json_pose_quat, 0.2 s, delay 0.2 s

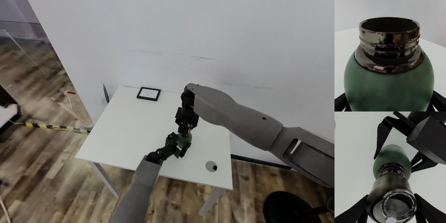R 642 -49 160, -1 -1 -100, 33 95 -1, 53. L 640 -46 40, 61 -78 -15, -79 -62 0, 76. Base. Camera 154 61 807, 67 -2 -74, -4 -100 0
{"right": {"position": [0.642, -0.049, 0.160], "rotation": [0.002, -0.166, -0.986, 0.004], "gripper": 0.053}, "left": {"position": [0.640, -0.046, 0.040], "rotation": [0.286, 0.682, -0.332, 0.586], "gripper": 0.076}, "base": [0.000, 0.000, 0.000]}

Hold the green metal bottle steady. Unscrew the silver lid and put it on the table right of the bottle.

{"right": {"position": [0.658, -0.098, 0.158], "rotation": [0.003, -0.201, -0.980, 0.006], "gripper": 0.012}, "left": {"position": [0.640, -0.046, 0.041], "gripper": 0.090}}
